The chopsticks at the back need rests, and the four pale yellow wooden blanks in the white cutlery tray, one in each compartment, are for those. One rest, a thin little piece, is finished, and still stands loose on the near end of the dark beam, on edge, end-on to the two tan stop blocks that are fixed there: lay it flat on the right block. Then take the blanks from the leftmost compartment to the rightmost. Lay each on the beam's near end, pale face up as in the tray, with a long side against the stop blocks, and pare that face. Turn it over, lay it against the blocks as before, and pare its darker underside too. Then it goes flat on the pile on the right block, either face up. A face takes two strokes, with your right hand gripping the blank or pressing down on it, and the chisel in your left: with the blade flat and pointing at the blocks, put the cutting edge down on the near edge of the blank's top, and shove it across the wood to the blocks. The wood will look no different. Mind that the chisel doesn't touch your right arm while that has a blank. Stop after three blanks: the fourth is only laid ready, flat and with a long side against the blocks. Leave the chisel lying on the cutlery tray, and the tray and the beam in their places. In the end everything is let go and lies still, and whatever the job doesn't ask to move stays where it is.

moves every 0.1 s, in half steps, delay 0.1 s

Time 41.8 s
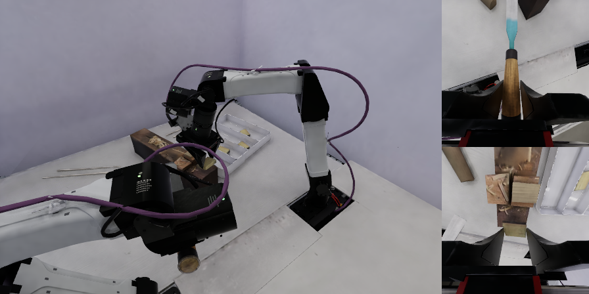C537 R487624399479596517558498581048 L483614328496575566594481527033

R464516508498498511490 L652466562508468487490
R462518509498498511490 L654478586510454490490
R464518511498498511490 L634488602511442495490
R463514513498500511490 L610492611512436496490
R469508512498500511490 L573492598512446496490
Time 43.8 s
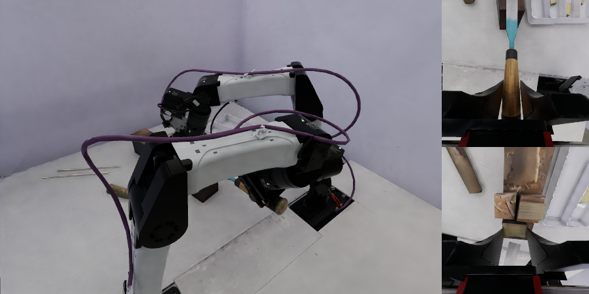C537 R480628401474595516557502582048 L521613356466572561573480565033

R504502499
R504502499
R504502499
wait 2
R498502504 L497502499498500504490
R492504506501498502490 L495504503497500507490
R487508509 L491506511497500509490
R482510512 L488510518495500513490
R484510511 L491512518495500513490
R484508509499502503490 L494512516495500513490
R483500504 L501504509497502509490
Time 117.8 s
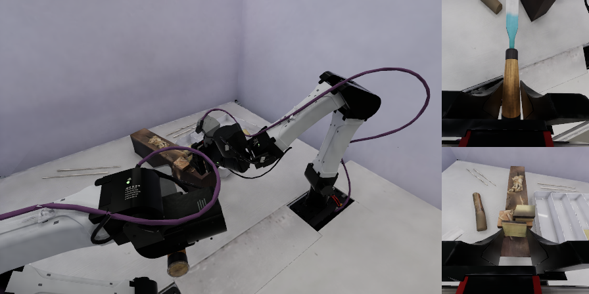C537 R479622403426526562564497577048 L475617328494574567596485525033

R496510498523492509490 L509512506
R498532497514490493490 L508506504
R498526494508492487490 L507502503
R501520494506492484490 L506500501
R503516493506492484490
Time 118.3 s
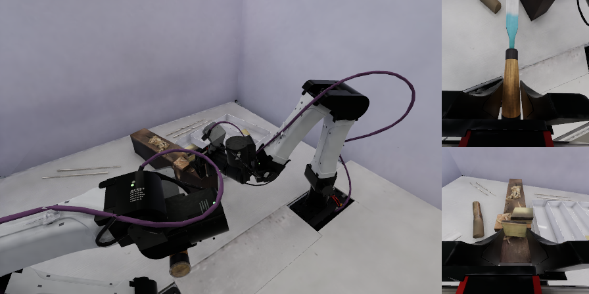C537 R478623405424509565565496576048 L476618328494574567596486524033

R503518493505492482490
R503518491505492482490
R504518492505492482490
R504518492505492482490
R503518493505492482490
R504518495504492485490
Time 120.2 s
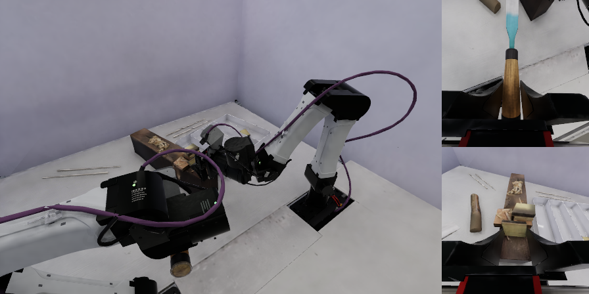C537 R479625404423513562562489578050 L477618328494574567596486524033

R502500499500500500532
R506498498501502494500
R515502497497502485500
R521504495493502476500
R526506492481506465500
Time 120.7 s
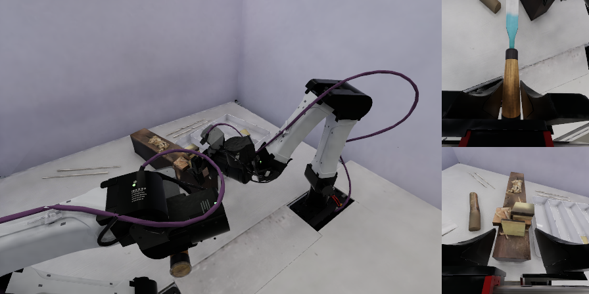C537 R480626404424516563561487578086 L476618328493574567596486524033

R526512489470508457500
R527520486456510447500
R535534488448510439500
R539538490440512430500
R543538492436514425500
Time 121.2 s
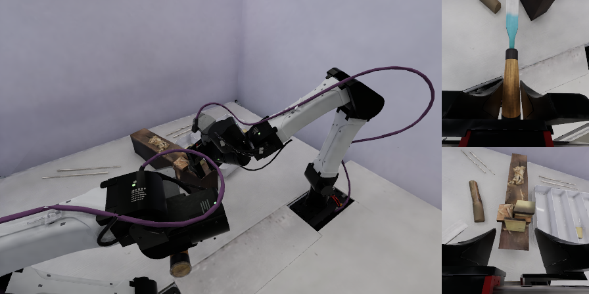C537 R481621401430542558560490579086 L476618328494574567596486524033

R546546485428514413500
R553552478422512405500
R552550476416510403500
R552544476413510402500
R529544490427508422500
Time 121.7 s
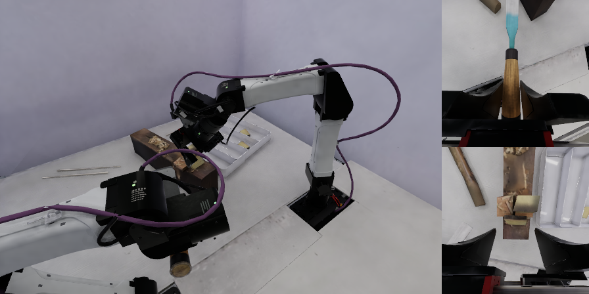C537 R480621401460584535563498578086 L476618328494574567596486524033

R509544499442508440500
R503544505465506463500
R494536509484506480500
R502526506494504487500
R503516505497502492500
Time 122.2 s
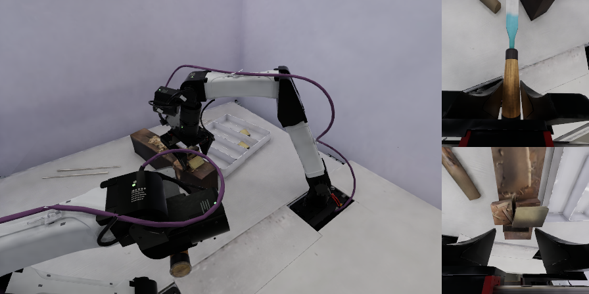C537 R478628403483598512567502574086 L476618328494574567596486524033

R503512505498502494500
R503512505498502494500
R503512505500502493500
R505512507500502493500
R505512507500502493500
R505512507500502493500
R503508505498502494500
R502504503
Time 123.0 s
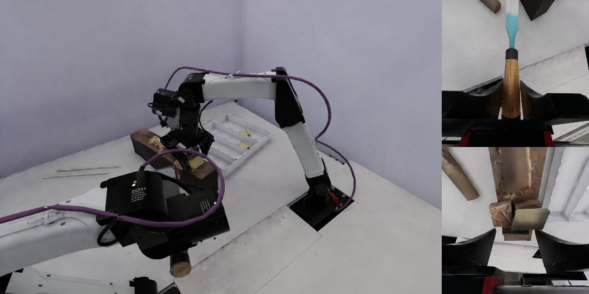C537 R479629403486598511567501574086 L476618328494574567596486524033

hold
hold
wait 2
R506492498499500498500
R512484496499500496500
R513476498503498493500
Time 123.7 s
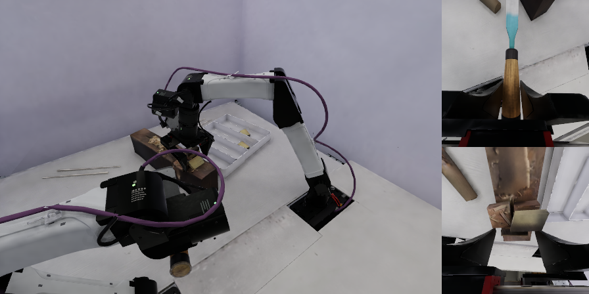C537 R479630403487599511568501574086 L476618328494574567596486524033

R514472500508496490500
R510482500510494490500
R508494497514492488500
R502510496512494492500
R493520493509494499500
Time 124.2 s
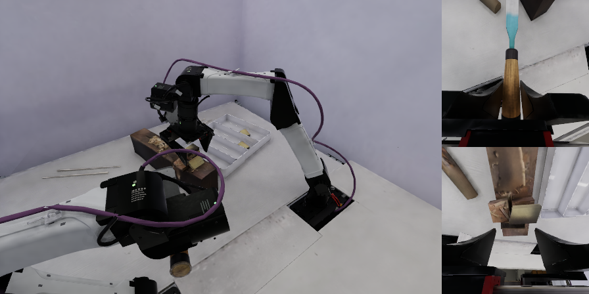C537 R479625404489598513568498574086 L476618328494574567596486524033

R493528490506494501500
R497534492504494499500
R503526493504496499500
R503512493506496501500
R502504492506496501500
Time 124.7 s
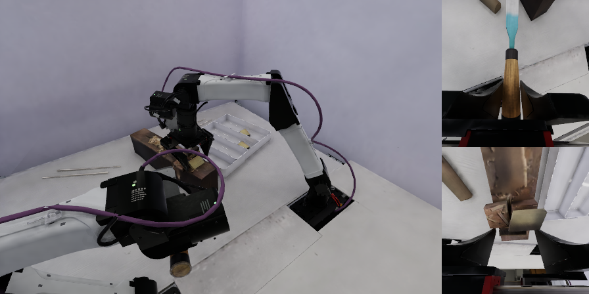C537 R480630404493599514567495574086 L476618328494574567596486524033

R500498493507496503500
R498496494507496503500
R498498494507496503500
R498496494505496504500
R498496494505496504500
R498496494505496504500
R499494498505498504500
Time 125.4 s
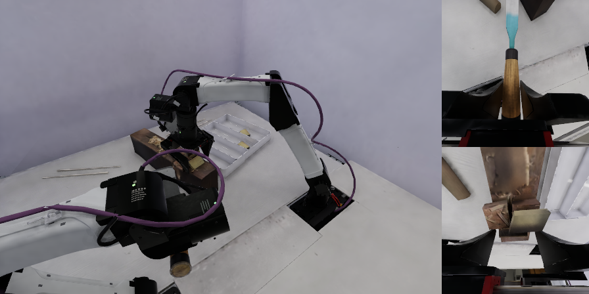C537 R480631403494599514566494575086 L476618328494574567596486524033

R498490501
R498488504
R499490503
R500494500
hold
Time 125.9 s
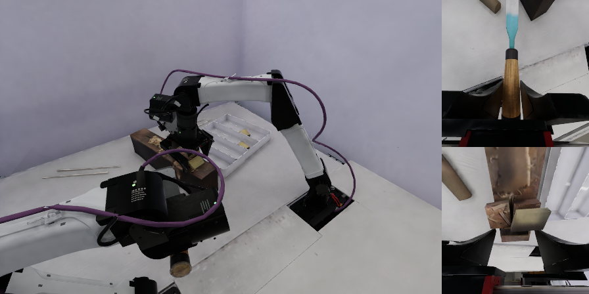C537 R480630403491598517565493575086 L476618328494574567596486524033

hold
hold
R502500499499500498460
R502500499499500498460
R502500499499500498461
R502500499497500499485
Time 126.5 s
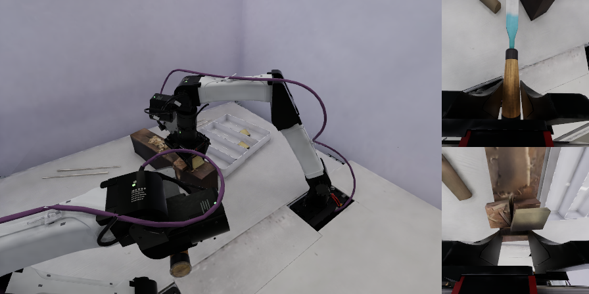C537 R480630403491598517565493575051 L476618328494574567596486524033

R500500500498500501486
R500500500498500501486
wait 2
R502498499
hold
R509490492499500498490
R516484489498500497490
R508472490505502507490
R495462493512502518490
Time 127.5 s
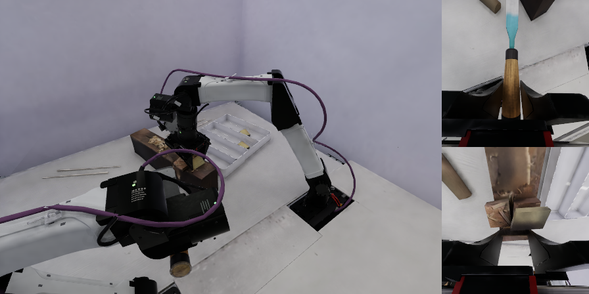C537 R480630403492598516565493575051 L476618328494574567596486524033

R470450502533506548490
R449448514553510573490
R451452517569514589490
R449444521578516602490
R456448518574516597490
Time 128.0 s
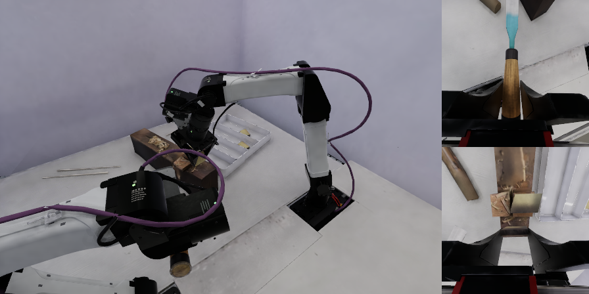C537 R482624402468588535565494576051 L476618328494574567596486524033

R464450515570514590490
R466454514561514582490
R474458511557512572490
R478454510552512569490
R481448508548512566490
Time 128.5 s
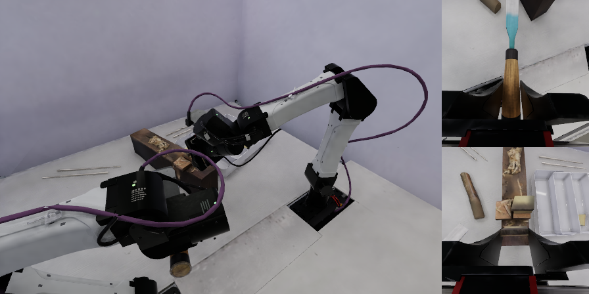C537 R481622401438550560567494574051 L476618328494574567596486524033

R486444507543512565490
R490440507540512565490
R496448505536510563490
R501458504533510558490
R504486502529508546490
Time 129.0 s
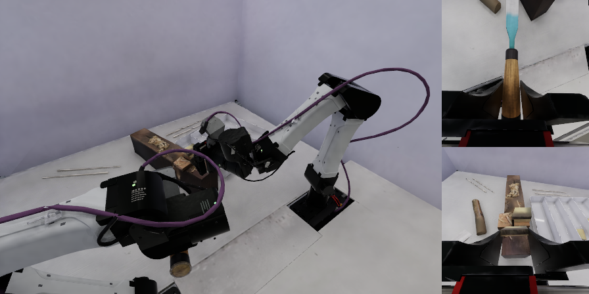C537 R480618402428514568568496573051 L476618328494574567596486524033

R508504502527506535490
R509516499520504525490
R506522498514504517490
R504518499507502510490
R504520499502502503490
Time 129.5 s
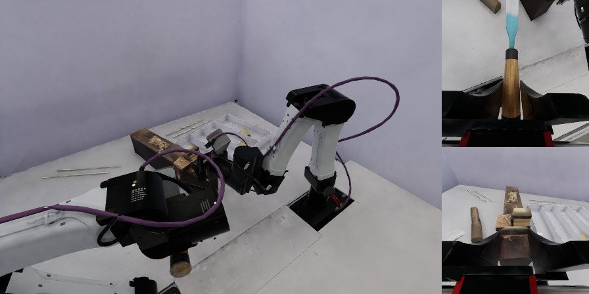C537 R480622402428496570570493571051 L476618328494574567596486524033

R506520498
R506520498
R506520498
R506520498
R506520498
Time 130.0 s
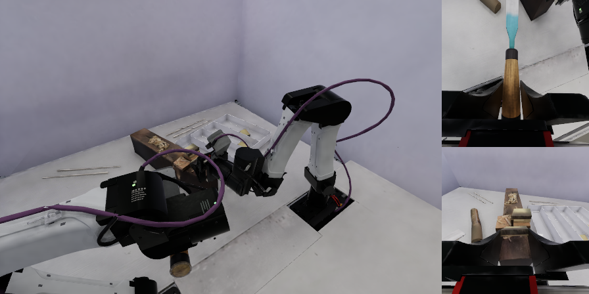C537 R480622402429494570570494571051 L476618328494574567596486524033

R505518497
R503512498
hold
hold
hold
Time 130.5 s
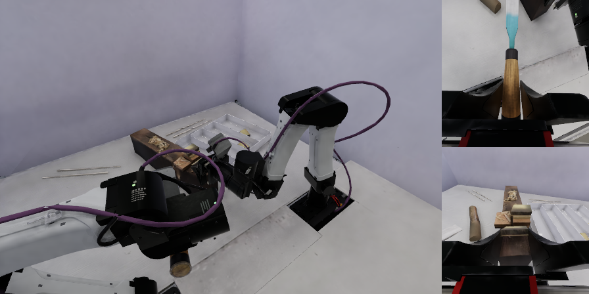C537 R481624402429495570570493571051 L476618328494574567596486524033

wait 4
R500502500501500502490
R500506500
R500510500
R500506500500500500536
R499500498500500500536
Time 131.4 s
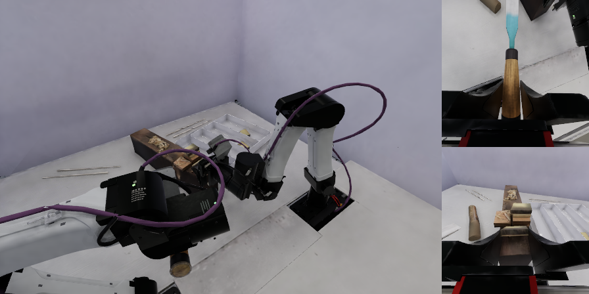C537 R481625402429495570571493571053 L476618328494574567596486524033

R502496499501500497531
R503492498502500496500
R505488497502500492500
R507486495499500488500
R512488496493502483500
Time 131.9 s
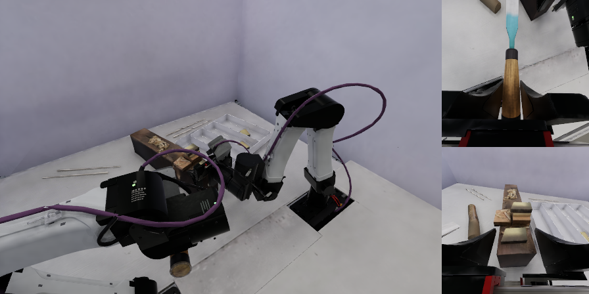C537 R481626402429496570570491571086 L476618328494574567596486524033

R514492495487502477500
R518504498480504470500
R517512496475506467500
R519516496468508464500
R523524499463508460500
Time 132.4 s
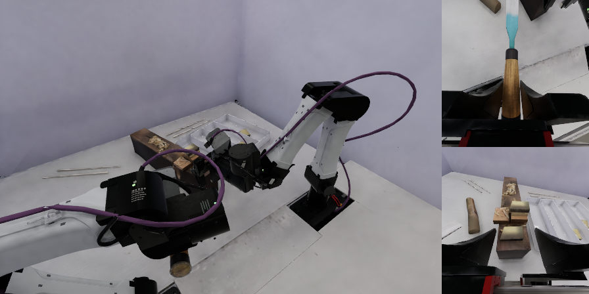C537 R483623401430510571570488571086 L476618328494574567596486524033

R526524499456508457500
R529518500452508455500
R532514500447510454500
R539514500444512451500
R549518493435512441500
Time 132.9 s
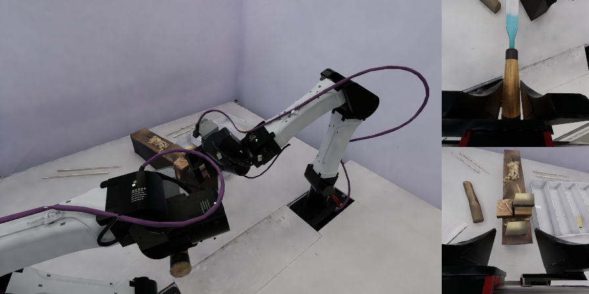C537 R483623398436540566569492572086 L476618328494574567596486524033

R556526486428510431500
R558530479417510419500
R564526473409508414500
R537520487426510435484
R513512501443510457484
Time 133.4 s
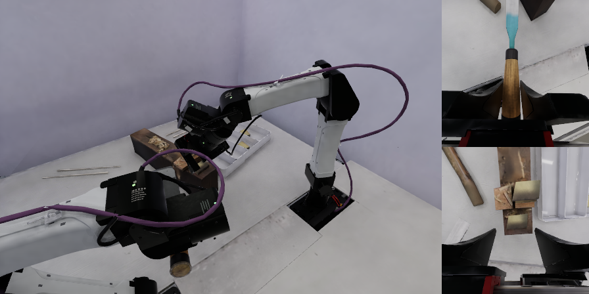C537 R484624397460581542570497571084 L476618328494574567596486524033

R505514507468510478488
R494512512485508493500
R498512511494506499500
R499512513497506502500
R502514513497506499500
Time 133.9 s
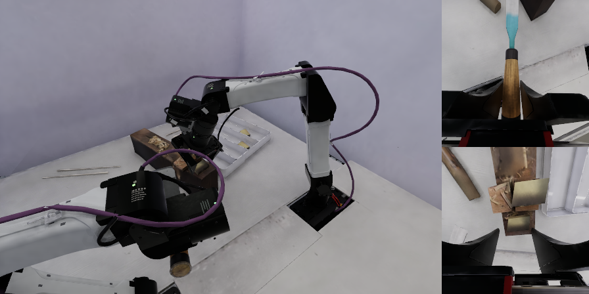C537 R483628397472591529572500569070 L476618328494574567596486524033

R509516513498508497500
R508508512498508497500
R507504510499506498500
R508504512499506498500
R508504512499506498500
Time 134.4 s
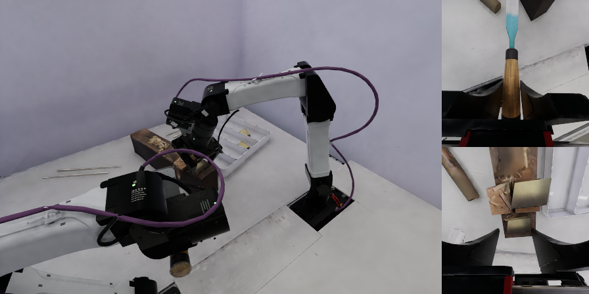C537 R483630398472592529572500569070 L476618328494574567596486524033

R505502511499506498500
R505500511499506498500
R505500511499506498500
R505500507
R504500502
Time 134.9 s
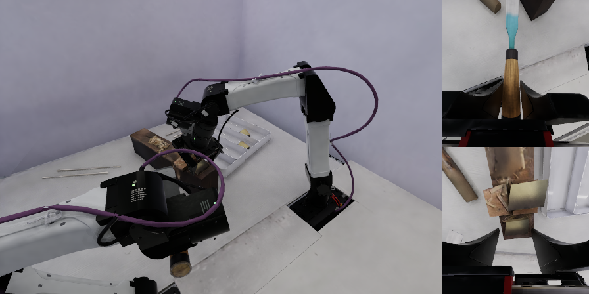C537 R483630399473592530573500568070 L476618328494574567596486524033

hold
hold
hold
hold
hold
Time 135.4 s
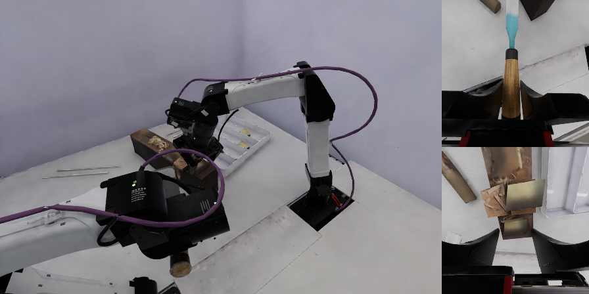C537 R484630399474592530574500567070 L476618328494574567596486524033

hold
R497496499
R497496499
R497496499499500503466
R497496499499500503466
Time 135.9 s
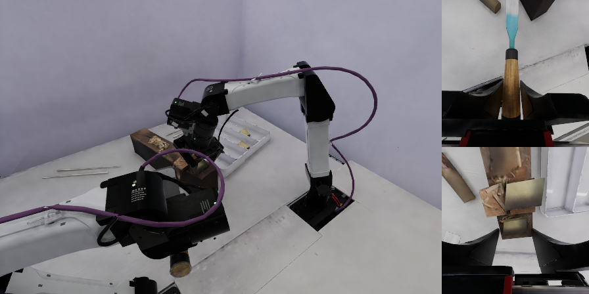C537 R484630399475592530574499567066 L476618328494574567596486524033

R497496499499500503475
R497496499499500503487
R497496499499500503487
R497496499499500503487
R496496501 L498500501
R496494501 L498500501502498499490
R500488500501500502490 L517498500502496496490
R504482502504500502490 L538496498502494492490
R504474499505502504490 L576494504503498493490
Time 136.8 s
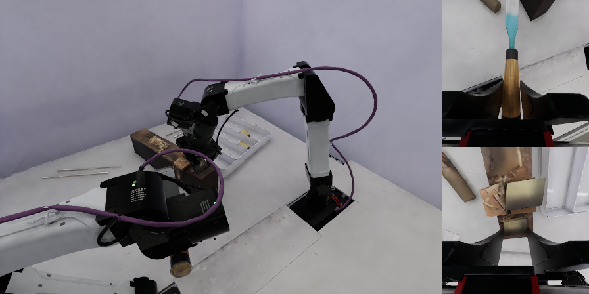C537 R484630399474592529574500567050 L477619328494574567596485525033

R509468499507502503490 L606488509504500495490
R504472499505504504490 L632482526503490493490
R499476506505506504490 L644480537502480489490
R497484509504506502490 L647480561500460490490
R495492513503508501490 L644482583500446493490
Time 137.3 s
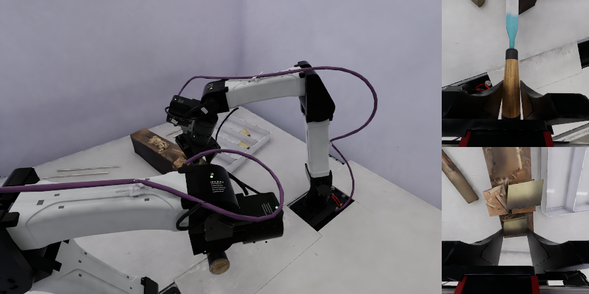C537 R483628399473592529576501565050 L497619331488575565595491528033

R496500515503508498490 L626480598500436493490
R496508515502508496490 L608484600498436497490
R501514516503506493490 L567490583498450497490
R503514515503504493490 L535490568496462498490
R505510511503504493490 L495492542494476499490
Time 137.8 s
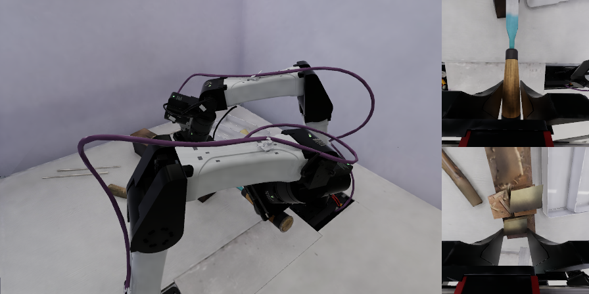C537 R481627399472591529577503564050 L524618349471574560581486556033

R504508509503502493490 L476492529494484502490
R506508508503502493490 L470494513492490503490
R506508508503502493490 L475496505492492503490
R507508507504502495490 L481496496492496503490
R505504507 L485496493492498503490
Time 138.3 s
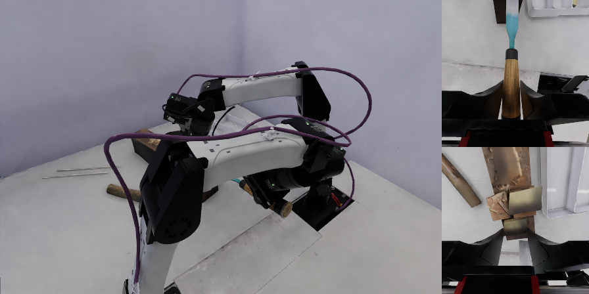C537 R481628400474592530578502563050 L524618358466574558574484565033

R503500505 L487496492492498503490
R502500503 L487496492492498503490
L487496492492498503490
L487496492492498503490
L491496494
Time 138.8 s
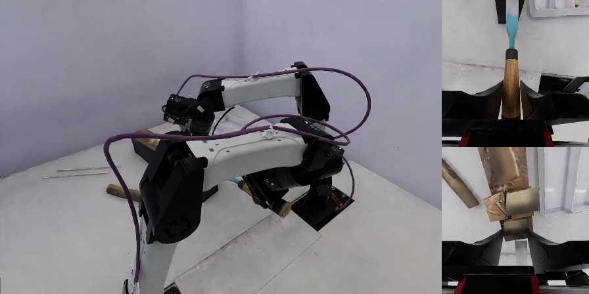C537 R482628401475592531578500562050 L523617357465575556574485566033

L495498496
hold
hold
hold
hold
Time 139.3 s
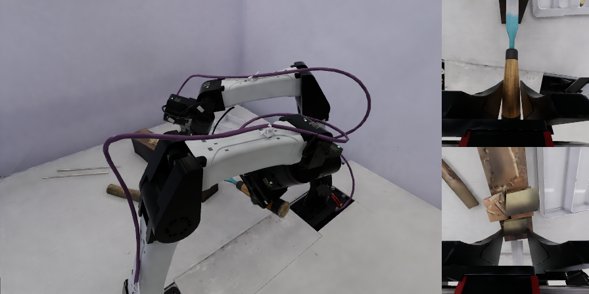C537 R482628401475592531578500562050 L522617356464576554573487567033

hold
R495502503 L502498503503502501490
R490504507 L502498506
R488504511 L496496515
R483506514 L491494523
R485502513 L485494525
R487498509 L486494522
R487498506 L493494515
R489500505 L496494508
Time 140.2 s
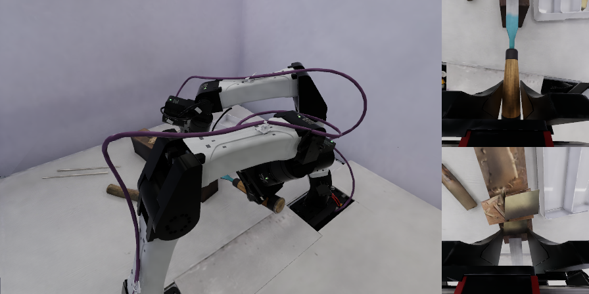C537 R482630402477592531579499562050 L520617359462576553573489568033

R488506504502498506490 L498494504505502497490
R488512504500498507490 L498494504505502497490
R492514503501498504490 L498500504505502497490
R495512503 L498506504507502495490
R495504503 L497508502
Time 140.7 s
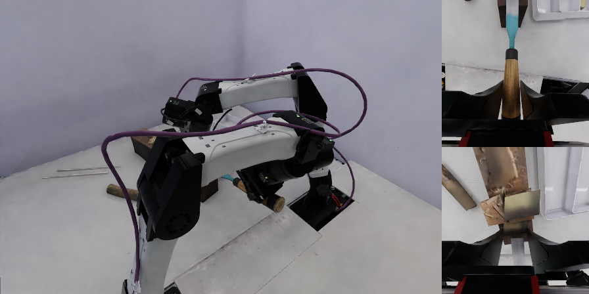C537 R482631402477592531579499562050 L520618360463576553573489567033

R492500503 L496504501503500498490
R492500503 L497496502
R492500503 L497494502
R492500503 L497494502
R492500503 L497494502
R492500503 L498494501
R493500505 L498494501
R492500503 L498494501
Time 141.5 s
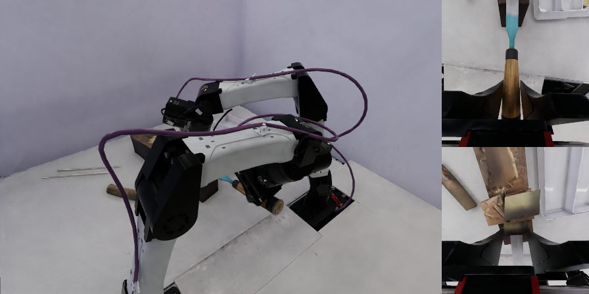C537 R482631402477592531579499562050 L520619360463576553573489567033

R493500505 L498494501
R492500503 L498496501
R492500503
R492500503
R494500502
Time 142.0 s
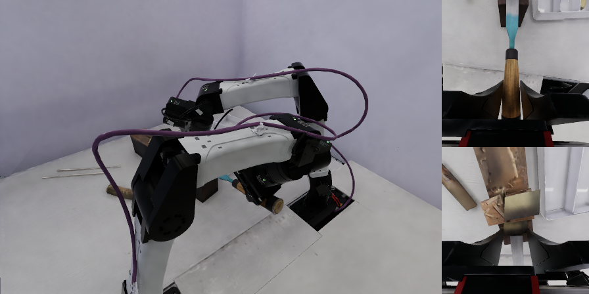C537 R482631402476592531579499562050 L520619360464576554573487567033

R494500502
R494500502
R494500502
R494500502
R494500502 L502506503502502499490
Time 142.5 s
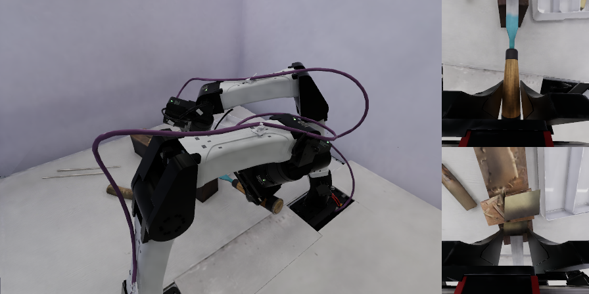C537 R482631402476592531578499562050 L520619360464576554573487567033

R494500502 L506514505
R494500502 L502522503
R494500502 L501524502
R494500502 L495518506500502500490
R494500502 L492510510500504500490
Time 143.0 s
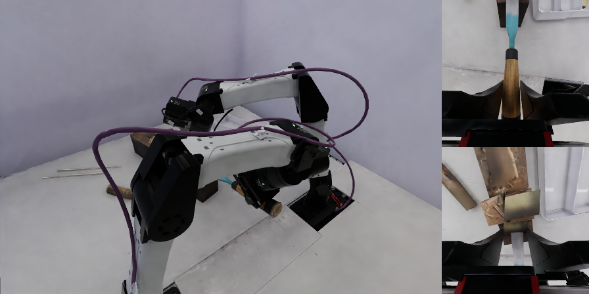C537 R482631402476592531578499562050 L519622360464575555574487566033

R494500502 L488504521
R494500502 L479504529499502496490
R494500502 L475502534
R494500502 L475500534501500494490
R494500502 L483496524502498496506
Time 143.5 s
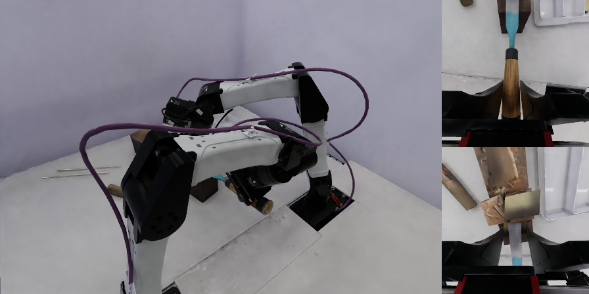C537 R482631402476592531578499562050 L515623364463575555574488566033

R494500502 L484494519504496499500
R494500502 L481486522510494508500
R494500502 L480478524515494514500
R494500502 L483474524515494514500
R494500502 L487470526517494515500
R494500502 L490474524516494513490
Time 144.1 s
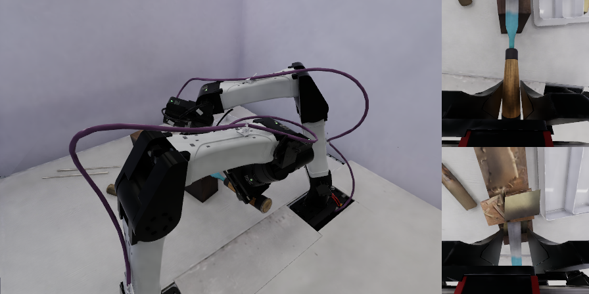C537 R482631402476592531578499562050 L514622364465576555574486566033

R494500502 L492482520515494511490
R494500502 L501488502508494512490
R494500502 L508488487502496513490
R494500502 L518482473497498509490
R494500502 L525478463491500504490
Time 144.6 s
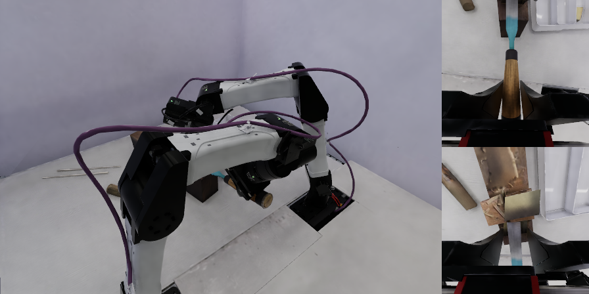C537 R482631402476592531578499562050 L514619365462573557573486567033

R494500502 L531480467492500498490
R494500502 L533484477492500496490
R494500502 L525498483492498496490
R494500502 L519508485491498497490
R494500502 L516514484490498500490
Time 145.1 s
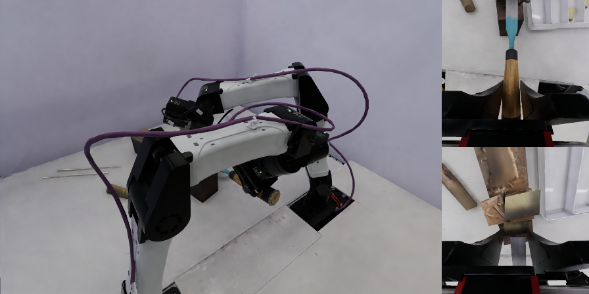C537 R482631402476592531578499562050 L517613363463573558574485566033

R494500502 L516514484490498500490
R494500502 L517514486492498498490
R494500502 L518514488491500497490
R494500502 L516512489493500497490
R494500502 L510508490493500497490
